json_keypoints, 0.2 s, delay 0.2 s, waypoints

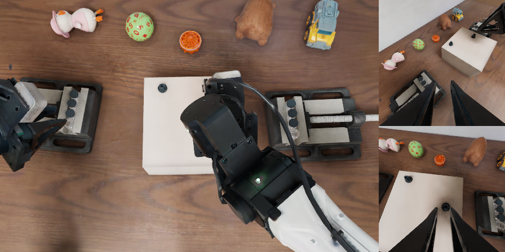R 334 -43 151, 66 10 -74, 14 -99 -1, 21. L 303 226 203, 52 -59 -62, -75 -66 0, 26. Camera 151 -2 712, 27 1 -96, 3 -100 -1
{"right": {"points": [254.6, -54.9, 240.2, 331.3, -22.3, 151.4, 337.2, -63.2, 151.2]}, "left": {"points": [241.3, 296.3, 278.0, 285.9, 210.6, 203.2, 320.8, 241.1, 203.4]}}

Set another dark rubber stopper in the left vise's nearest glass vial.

{"right": {"points": [246.2, -55.7, 232.3, 328.5, -26.9, 147.3, 332.2, -68.4, 147.1]}, "left": {"points": [241.6, 296.7, 277.7, 285.5, 210.2, 203.2, 321.2, 241.3, 203.2]}}
